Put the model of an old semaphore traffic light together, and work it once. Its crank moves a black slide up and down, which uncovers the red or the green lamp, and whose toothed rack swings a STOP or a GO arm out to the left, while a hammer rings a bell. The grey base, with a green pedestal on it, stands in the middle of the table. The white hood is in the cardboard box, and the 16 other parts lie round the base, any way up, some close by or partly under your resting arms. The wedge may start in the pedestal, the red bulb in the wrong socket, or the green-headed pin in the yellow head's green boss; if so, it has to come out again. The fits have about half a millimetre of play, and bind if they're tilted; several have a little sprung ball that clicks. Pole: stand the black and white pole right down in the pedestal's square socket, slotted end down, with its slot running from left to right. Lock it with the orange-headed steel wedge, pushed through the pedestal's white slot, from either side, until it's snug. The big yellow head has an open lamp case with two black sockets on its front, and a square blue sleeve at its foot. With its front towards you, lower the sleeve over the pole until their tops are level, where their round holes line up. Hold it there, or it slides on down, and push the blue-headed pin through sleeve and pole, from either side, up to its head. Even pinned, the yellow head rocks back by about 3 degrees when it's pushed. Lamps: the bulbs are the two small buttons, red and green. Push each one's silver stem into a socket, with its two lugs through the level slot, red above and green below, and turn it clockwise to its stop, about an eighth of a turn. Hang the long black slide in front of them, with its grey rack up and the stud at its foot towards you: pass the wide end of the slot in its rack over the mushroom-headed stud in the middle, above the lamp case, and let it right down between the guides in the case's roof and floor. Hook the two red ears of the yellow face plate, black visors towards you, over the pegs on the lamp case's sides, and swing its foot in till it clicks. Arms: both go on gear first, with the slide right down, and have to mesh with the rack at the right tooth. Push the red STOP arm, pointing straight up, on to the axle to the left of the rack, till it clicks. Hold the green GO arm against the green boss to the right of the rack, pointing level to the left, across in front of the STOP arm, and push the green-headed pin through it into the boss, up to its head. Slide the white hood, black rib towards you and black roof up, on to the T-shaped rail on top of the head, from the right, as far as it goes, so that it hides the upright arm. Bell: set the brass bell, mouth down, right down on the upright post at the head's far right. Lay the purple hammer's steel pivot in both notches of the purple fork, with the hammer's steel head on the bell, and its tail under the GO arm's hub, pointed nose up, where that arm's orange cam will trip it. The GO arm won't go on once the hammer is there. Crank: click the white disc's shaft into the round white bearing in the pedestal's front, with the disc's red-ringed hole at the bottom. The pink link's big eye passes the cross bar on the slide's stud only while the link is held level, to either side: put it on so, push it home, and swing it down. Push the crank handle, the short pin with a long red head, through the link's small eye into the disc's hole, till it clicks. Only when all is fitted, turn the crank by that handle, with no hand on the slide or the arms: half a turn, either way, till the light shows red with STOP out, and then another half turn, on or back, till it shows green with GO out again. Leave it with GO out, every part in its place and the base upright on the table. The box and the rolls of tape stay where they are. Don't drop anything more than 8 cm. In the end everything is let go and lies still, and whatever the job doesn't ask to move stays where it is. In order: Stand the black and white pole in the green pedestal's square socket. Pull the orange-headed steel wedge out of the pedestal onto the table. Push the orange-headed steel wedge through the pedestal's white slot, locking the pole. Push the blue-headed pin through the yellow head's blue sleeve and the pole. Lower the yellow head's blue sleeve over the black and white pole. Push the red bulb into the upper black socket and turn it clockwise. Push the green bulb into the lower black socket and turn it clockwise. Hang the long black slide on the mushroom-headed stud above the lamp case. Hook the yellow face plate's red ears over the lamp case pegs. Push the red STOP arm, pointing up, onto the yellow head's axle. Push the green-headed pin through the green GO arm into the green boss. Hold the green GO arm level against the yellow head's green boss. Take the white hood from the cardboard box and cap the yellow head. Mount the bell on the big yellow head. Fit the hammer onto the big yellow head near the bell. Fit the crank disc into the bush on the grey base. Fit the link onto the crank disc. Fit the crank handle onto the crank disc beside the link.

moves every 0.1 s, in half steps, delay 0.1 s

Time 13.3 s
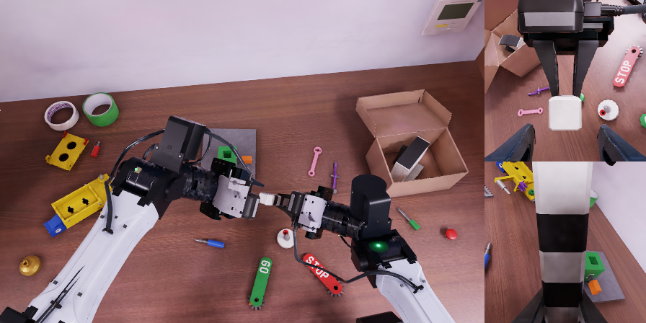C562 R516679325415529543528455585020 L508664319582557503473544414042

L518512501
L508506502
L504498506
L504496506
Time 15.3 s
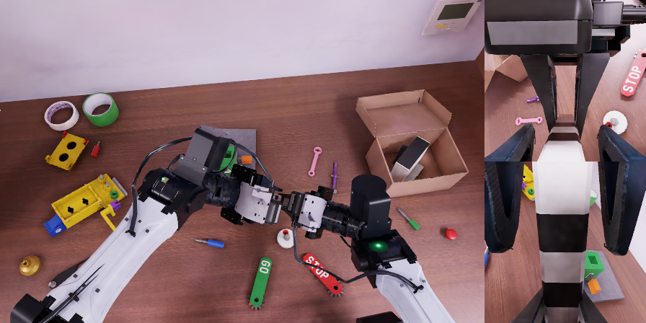C562 R517680325415529544528455585020 L516670319581558505474544414042

hold
hold
L500498500500500500460
L500498500500500500460
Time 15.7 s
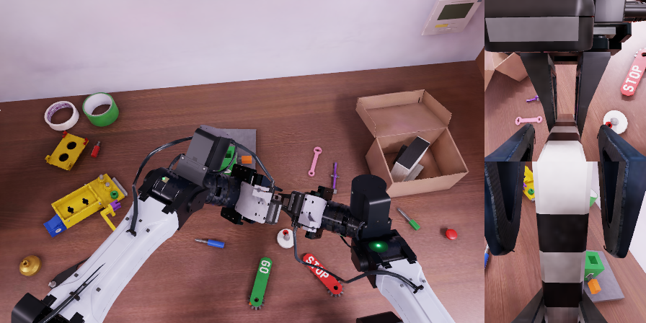C562 R517680325415529544528455585020 L516670319581558506474545415020

L500498500500500500480
L500498498500500500480
L500498498500500500480
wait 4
R502498502498500500514
R502498500498500500512
R502498502500500500510
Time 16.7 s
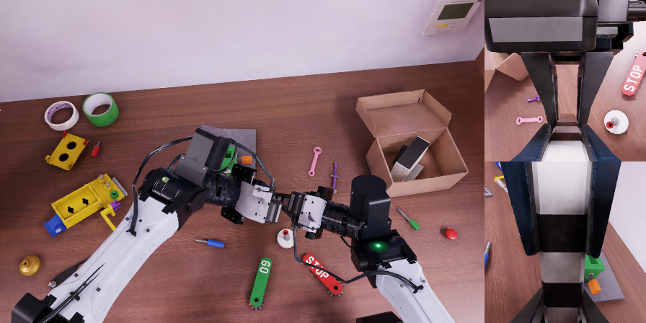C562 R517680325415529544528455585031 L516670319581558506474545414020

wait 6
R498496500
R504494498
R510492499
R520486493
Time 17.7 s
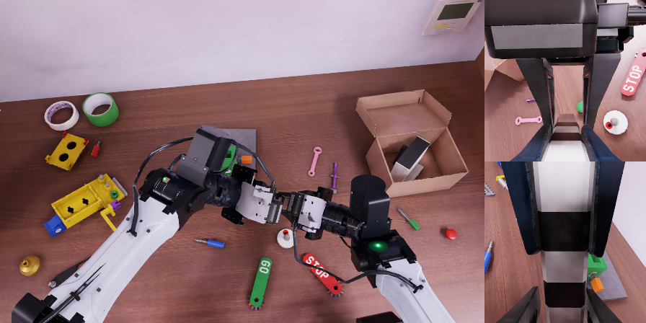C562 R517681324415530543528457586031 L516670319581558506474545414020

R529478490
R535470484508500500500
R539462480510498501500
R541468488504498494500
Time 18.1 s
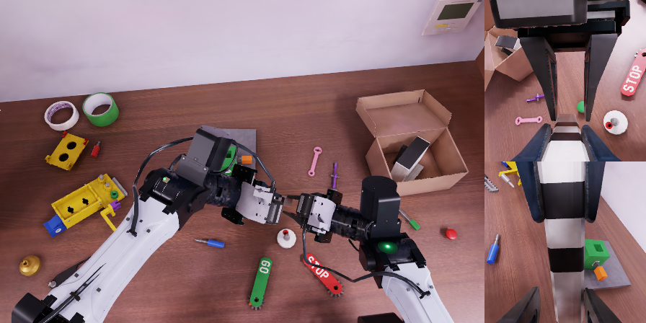C562 R523680322416533543530461587031 L516670319581558506474545414020

R540474498499500488500
R533490514488500475500
R530508528476500464500
R534520536471500454500
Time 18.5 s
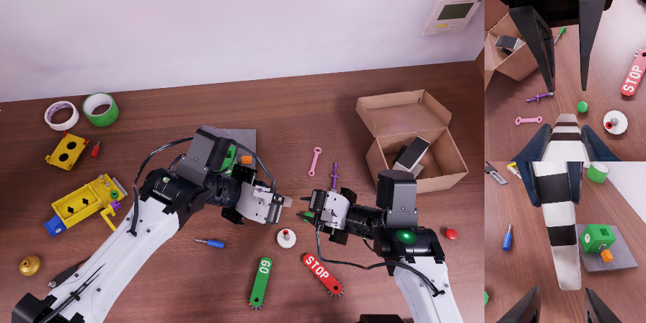C562 R528679321420547536527474593031 L516670319581558506474545414020

R538526538469498446500
R524520560475494450500
R507516581483488455500
R484518603488488463500
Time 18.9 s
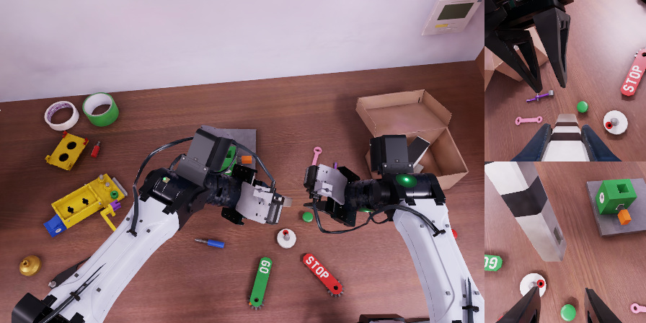C562 R532682329432570522520490597031 L516670319581558506474545414020

R467520616492488471500
R453532619491488475500
R445544615489490477500
R438562602489492479500
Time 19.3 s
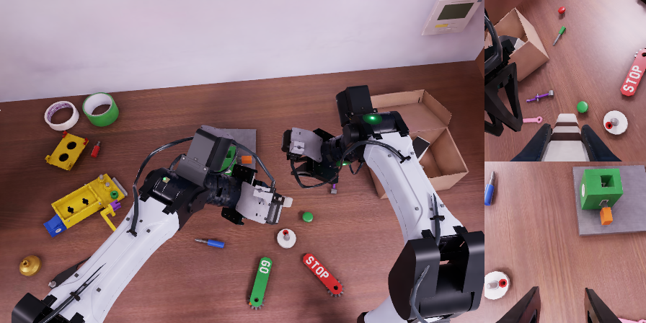C562 R524686350441580512510493599031 L516670319581558505474545414020

R434572596491492479500
R431582580491494479500
R429588572491494479500
R439586548491496483500
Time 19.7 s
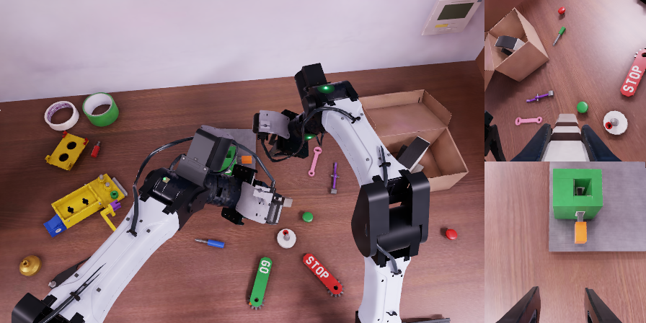C562 R514696364447584505504496600031 L516670319581558505474545414020

R448582535495498486500
R467560516497502490500
R477540511500502494500
R488520505
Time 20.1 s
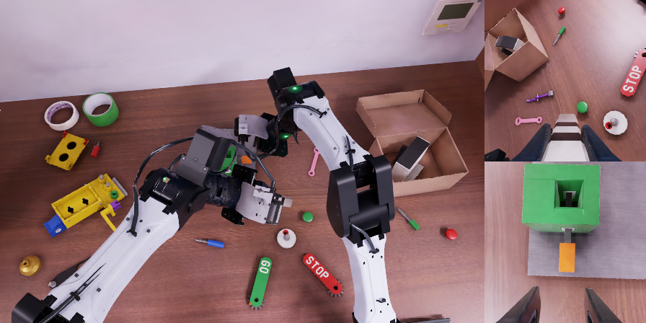C562 R505708369452588501501499600031 L516670319581558505474545414020

R494516502
R494516498
R494516498
R496516496
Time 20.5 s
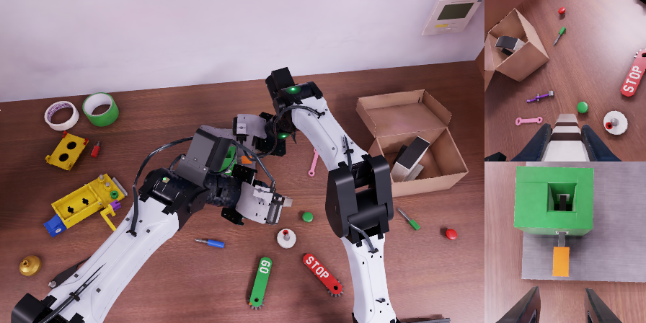C562 R505709370452588503502498600031 L516670319581558505474545414020

R498514496
R500510496
R502506498
R500504498
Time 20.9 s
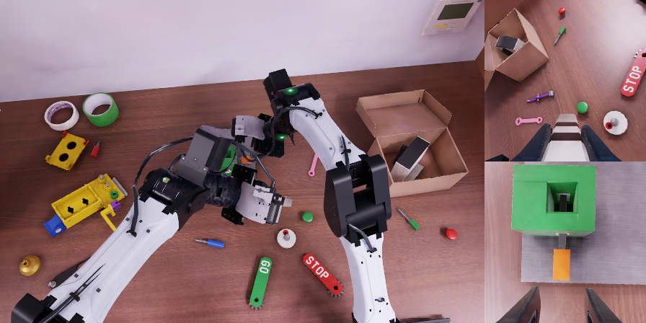C562 R505710370453588502502499600031 L516670319581558505474545414020

R500504496
R500504498
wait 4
R496506498498502502500
R494512498
R490514497500502504500
R488514497500502506500
R492506496498502506500
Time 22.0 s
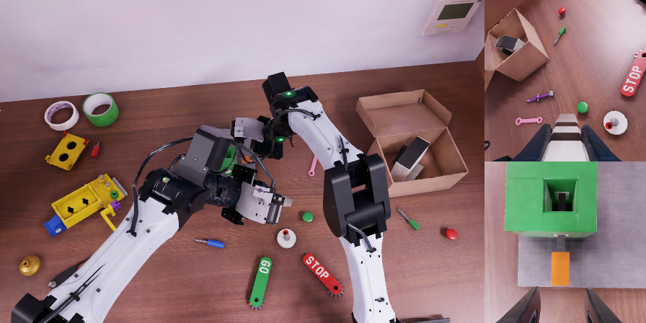C562 R504714370453588503503499600031 L516670319581558505474545414020

R494496496
R494490498
R494490500
R492494500
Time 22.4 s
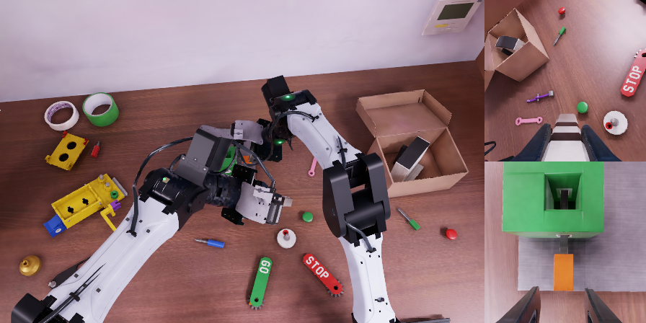C562 R504715369452588502504500600031 L516670319581558505474545414020

R488498501
R486508499
R482516497
R482524495
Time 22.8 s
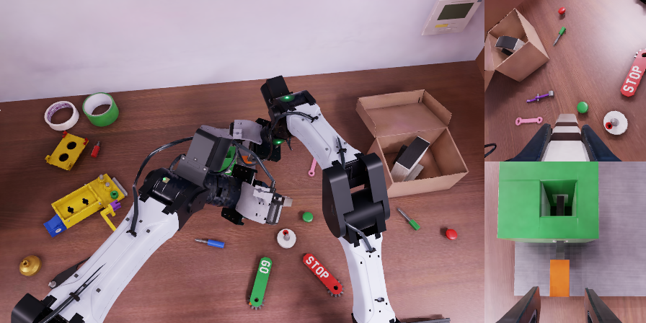C562 R502715370451587503504498600031 L516670319581558505474545414020

R482526495
R488520495
R490516497
R490514499
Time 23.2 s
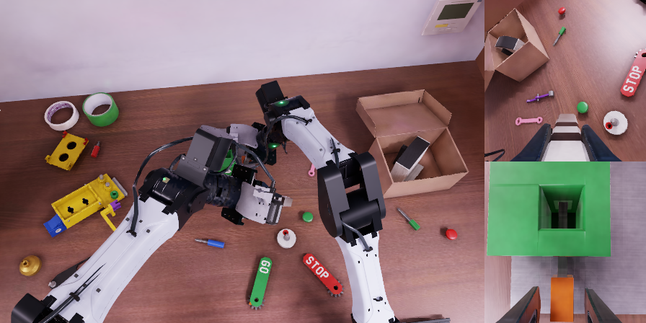C562 R500719369451587503504499600031 L516670319581558505474545414020

R490514499
R492514498
R492514496
R490514497
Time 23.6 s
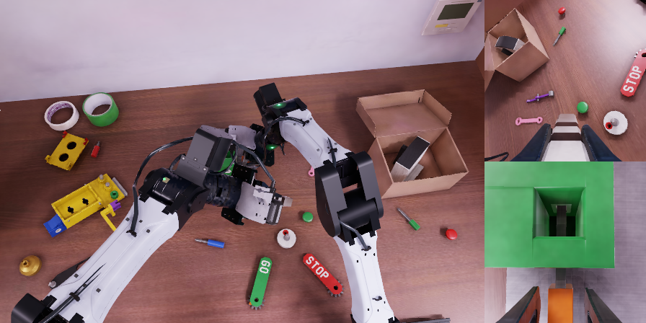C562 R499721370451587503504499600031 L516670319581558505474545414020

R492512498
R496508498
R498504498
hold
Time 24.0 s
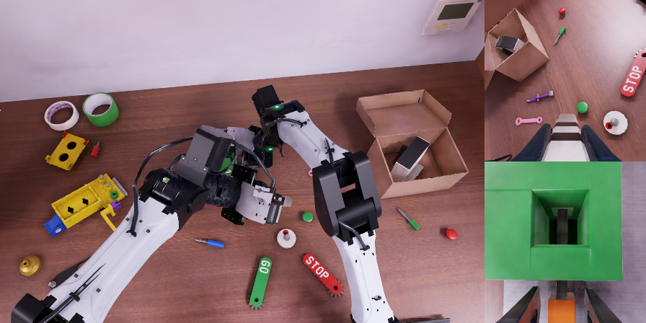C562 R498722369451587503504499600031 L516670319581558505474545414020

R498502500500500502469
R498502500500500502469
R500500498500500502488
R500500500500500500488
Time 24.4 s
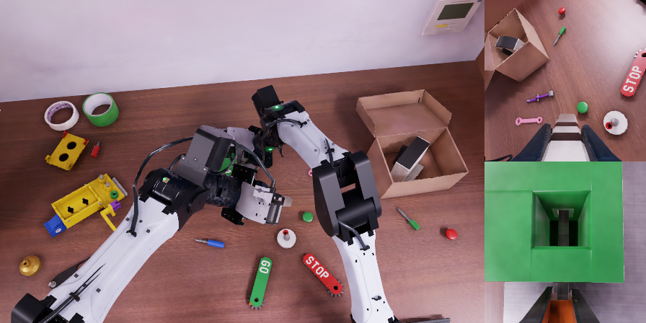C562 R498722369450587502504499600013 L516670319581558505474545414020

R502500500500500500488
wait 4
R504502500500500502490
R508502502502500504490
R510502503
R514502501
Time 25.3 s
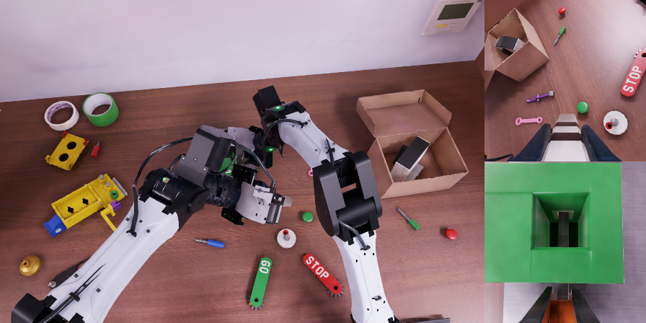C562 R498722369448585502504500600014 L516670319581558505474545414020

R518502501
R520502501
R518502501
R516500501
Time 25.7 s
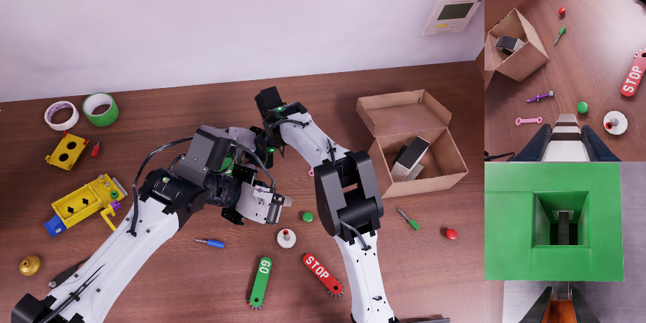C562 R498722369446584502504500600014 L516670319581558505474545414020

R514500499
R514500499
R516502501
R514500501
R514500499
R512500501
R510500501
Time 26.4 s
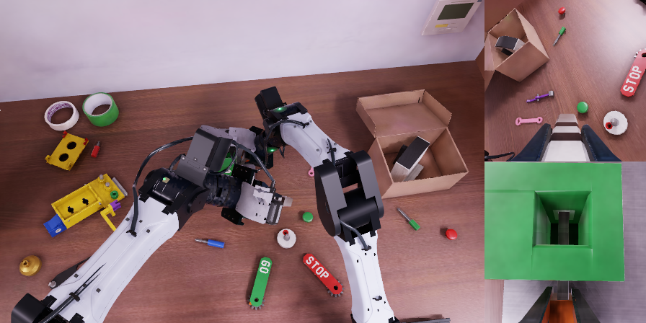C562 R498722369446584503503499600014 L516670319581558505474545414020

R510498501
R510500501
R506500502
R504498502
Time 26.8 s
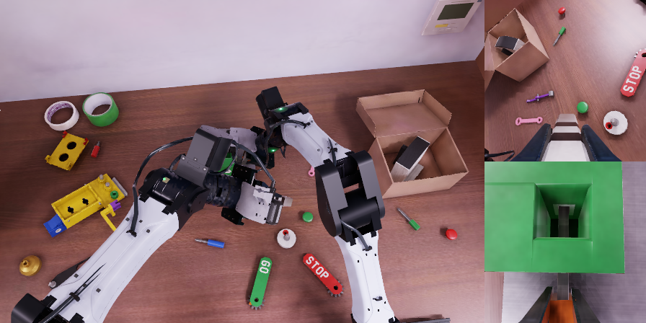C562 R498722369447585503503498600014 L516670319581558505474545414020

hold
hold
hold
hold
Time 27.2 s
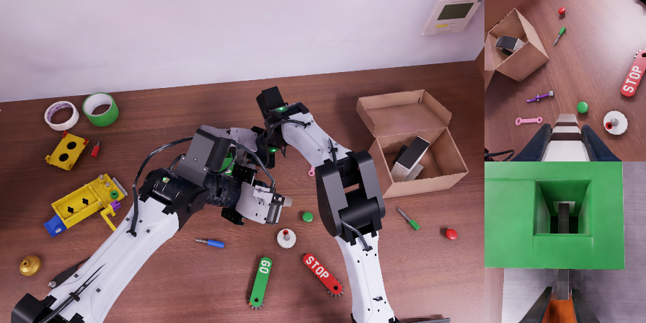C562 R499722369447585503503498600014 L516670319581558505474545414020

hold
R500500502500500504490
hold
R502500500
R504500500
R506500498
R508500498
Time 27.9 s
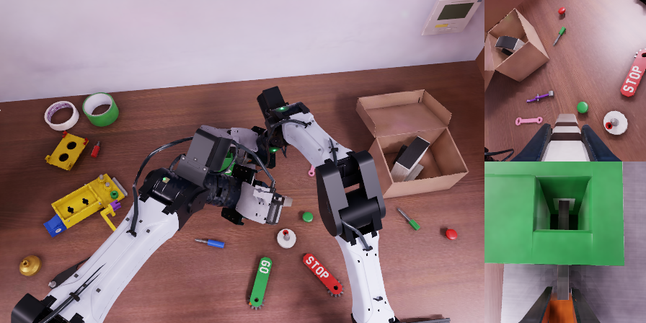C562 R499723369447585503503498600014 L516670319581558505474545414020

R506500498
hold
hold
hold
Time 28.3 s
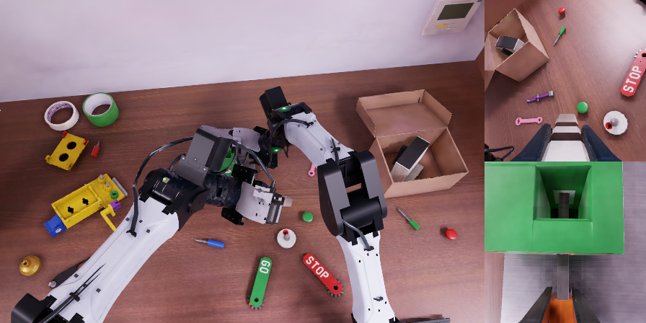C562 R501723369447585503503498600014 L516670319581558505474545414020

hold
hold
hold
hold
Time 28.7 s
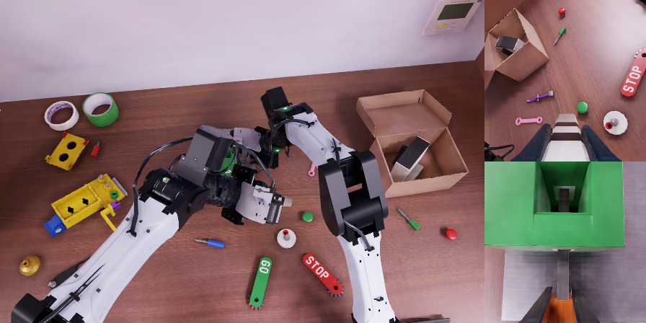C562 R501723369447585503503499600014 L516670319581558505474545414020

R502498498
R506498500
R514498501
R520498501
R526496502
R528496502
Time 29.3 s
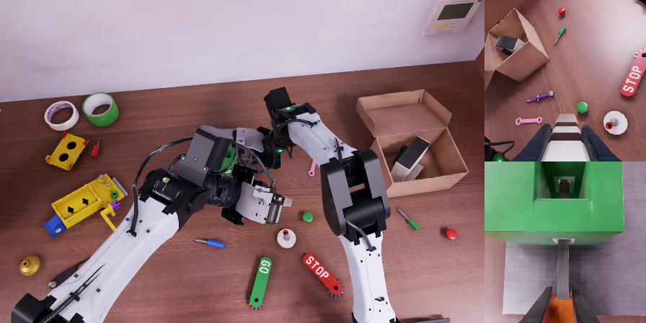C562 R503723369446584502504500600014 L516670319581558505474545414020

R528496502
R528494502
R528494502
R528494502
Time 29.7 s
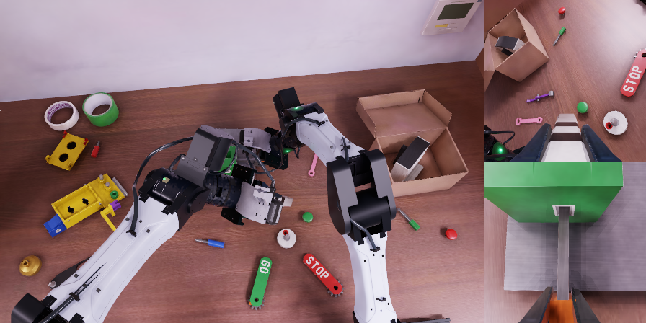C562 R507723369445584502504500600014 L516670319581558505474545414020

R520492503
R518492503
R516492503
R520492503
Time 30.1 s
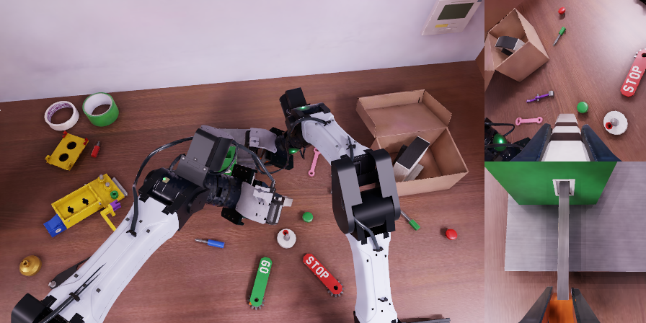C562 R511723369445584502504501600014 L516670319581558505474545414020

R520490503
R513482509508498502490
R501474514510498507490
R495470514510498507490
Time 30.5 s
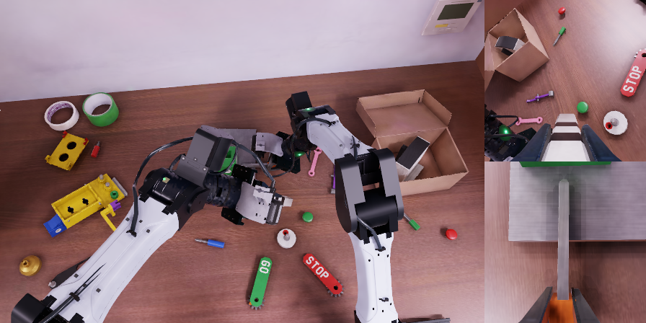C562 R516727366450586499505504600014 L516670319581558505474545414020

R489464519511498509490
R487464519511498509490
R487464519511498509490
R487464519511498509490
R487464517511498509490
R489468515509498509490
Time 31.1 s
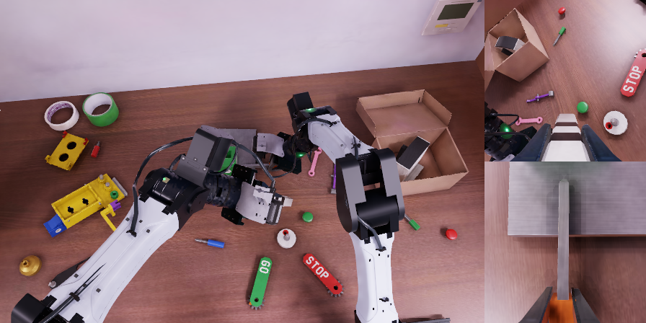C562 R516726367449586501504502600014 L516670319581558505474545414020

R489474511506498506490
R494486508
R496492508
R498496506
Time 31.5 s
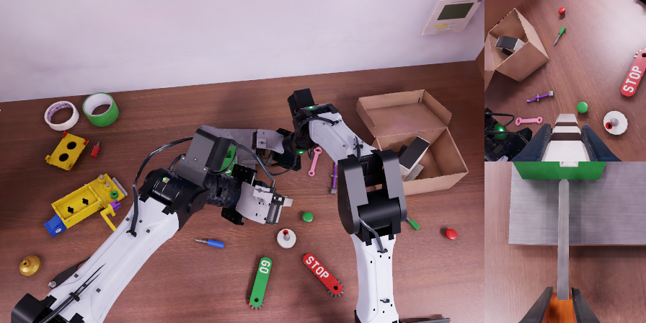C562 R515723368447585502504499600014 L516670319581558505474545414020

R498498504
hold
R500504498
R500506498
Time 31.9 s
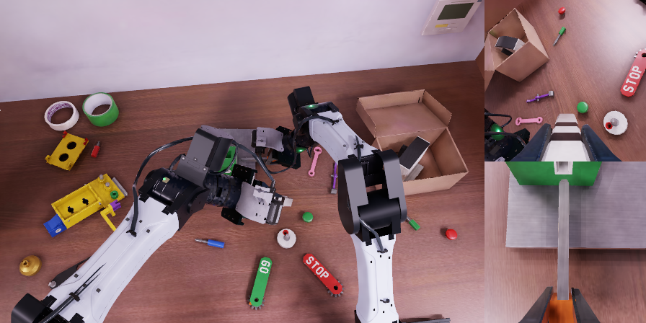C562 R515722369446584503503499600014 L516670319581558505474545414020

R500506498
R500506498
R500506498
R500506498
R500506498
R500506498
R500504498
R500504498
R502504498
R500504498
R500506502502506504490 L497504514494492504490
R502506504505512508490 L492506528488482505490
R504508496507522518490 L489512553475462512490
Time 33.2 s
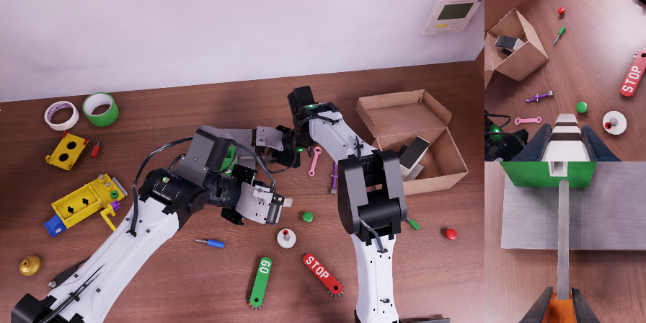C562 R514723371445583507504494600014 L516669319581558506475543413020

R507498488504532526490 L485522577465446518490
R509478481506536536490 L478536597459430521490
R508466474505538542490 L470546604454420523490
R506466464501536544490 L462546604454414523490
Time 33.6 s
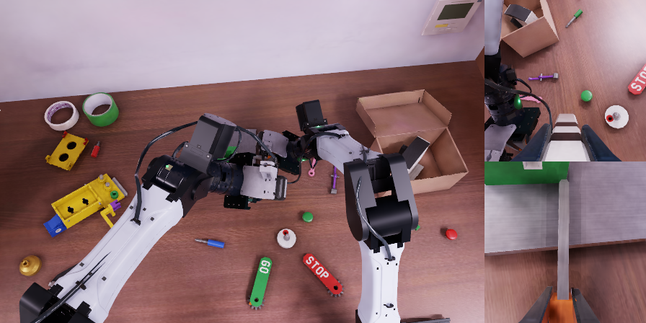C562 R515724372436572526521485596014 L514670329573567516497527404020

R504468460497534546490 L457544606457410521490
R500470472495530546490 L454542603461408518490
R495468486495530548490 L450542601463406516490
R492464494495528548490 L444542599467404514490
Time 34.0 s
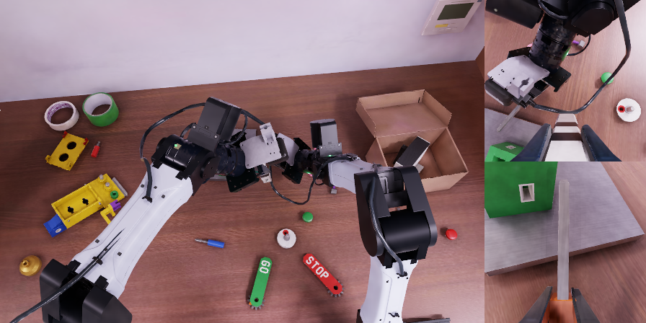C562 R515719371426552543539482590014 L510674343557577528535508407020

R495462490493526550490 L442540597471402512490
R497456484491522550490 L436540594475400511490
R499456480489518547490 L432540592477400511490
R501468476486512539490 L426538588483398509490
